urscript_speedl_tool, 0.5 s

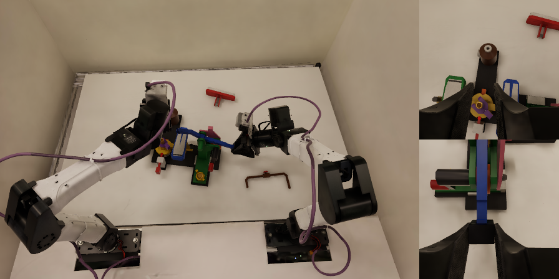R 83 830 454, -89 44 14, 15 0 99, 28. L -162 710 511, 0 40 92, 100 3 -2, 26. Camera 945, -1 86 51, 100 1 0

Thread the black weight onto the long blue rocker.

speedl(in_tool([0.018, 0.000, 0.017, -0.01, -0.04, -0.01]), a=5) # right
rq_move(210) # right
speedl(in_tool([0.000, 0.000, 0.000, 0.00, 0.00, 0.00]), a=5) # left
rq_move(172) # left
